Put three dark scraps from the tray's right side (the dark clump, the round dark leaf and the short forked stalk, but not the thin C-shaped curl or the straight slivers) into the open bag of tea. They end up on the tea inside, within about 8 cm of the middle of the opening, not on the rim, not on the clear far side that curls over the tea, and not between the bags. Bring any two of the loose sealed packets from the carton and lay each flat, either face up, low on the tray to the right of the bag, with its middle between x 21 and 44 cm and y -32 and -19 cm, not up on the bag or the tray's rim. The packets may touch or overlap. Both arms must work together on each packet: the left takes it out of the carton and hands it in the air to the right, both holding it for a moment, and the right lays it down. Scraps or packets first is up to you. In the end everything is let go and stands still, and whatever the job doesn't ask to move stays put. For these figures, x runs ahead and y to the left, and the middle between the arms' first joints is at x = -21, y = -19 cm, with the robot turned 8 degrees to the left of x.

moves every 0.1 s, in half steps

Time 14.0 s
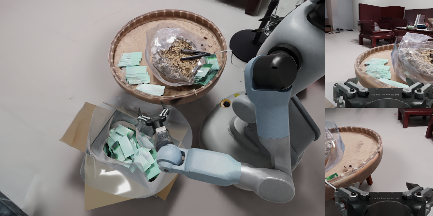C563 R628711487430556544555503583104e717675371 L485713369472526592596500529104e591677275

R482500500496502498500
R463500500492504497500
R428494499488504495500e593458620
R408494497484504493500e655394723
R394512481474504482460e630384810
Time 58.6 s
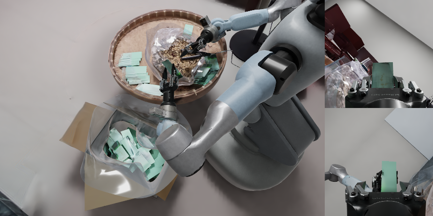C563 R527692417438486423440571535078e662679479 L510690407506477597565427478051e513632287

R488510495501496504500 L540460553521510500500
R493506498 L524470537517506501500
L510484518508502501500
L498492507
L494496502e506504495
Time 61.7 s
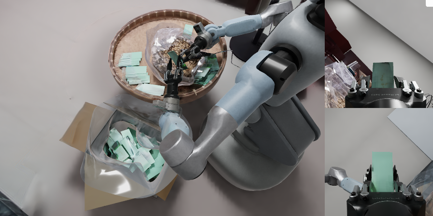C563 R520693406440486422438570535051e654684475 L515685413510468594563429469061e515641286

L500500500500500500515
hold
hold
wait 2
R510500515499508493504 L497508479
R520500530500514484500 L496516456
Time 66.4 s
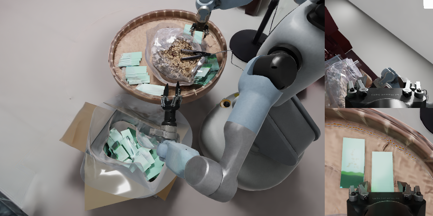C563 R557746498504598521597501478068e643653492 L512695385510468594563429469070e535647272

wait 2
R500478500
R500456500
R503422497503498510500
R508400493504496520500
R511402488505494522500
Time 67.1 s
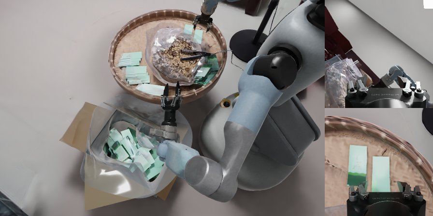C563 R559730499496597523597509479068e650648495 L512695385510468594563429469070e535647272

R508414485505494522500
R507440486503496516500
R503456492502498511500
R500478494501498507500e515482505
R499492498e505486503
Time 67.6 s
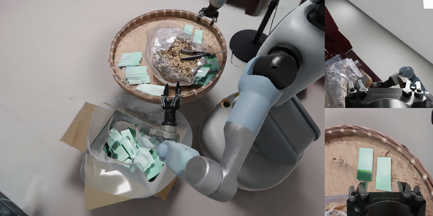C563 R560718497485596525596520482068e660643497 L512695385510468594563429469070e535647272

hold
hold
hold
hold
hold
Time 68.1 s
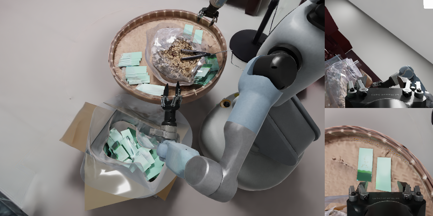C563 R560718497485596525596520482068e660642497 L512695385510468594563429469070e535647272

hold
hold
hold
hold
hold
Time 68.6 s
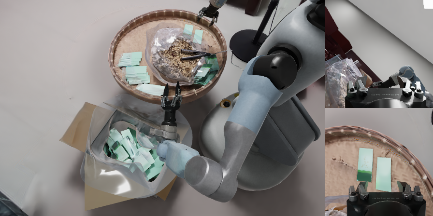C563 R560718497485596525596520482068e660642497 L512695385510468594563429469070e535647272

hold
hold
hold
hold
hold
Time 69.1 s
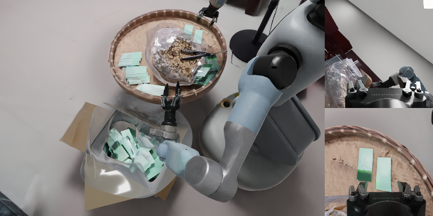C563 R560718497485596525596520482068e660642497 L512695385510468594563429469070e535647272

done
